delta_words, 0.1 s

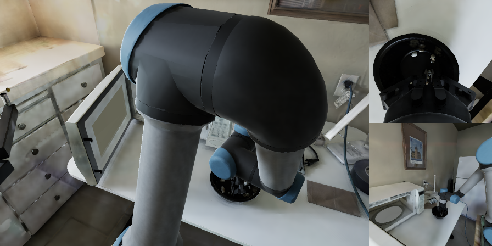R 185 702 533, 0 100 0, 4 0 -100, 10. Camera 728, 0 60 80, 100 -1 0

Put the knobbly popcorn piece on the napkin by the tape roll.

R right 2 up 23 tipaway 0 close 1
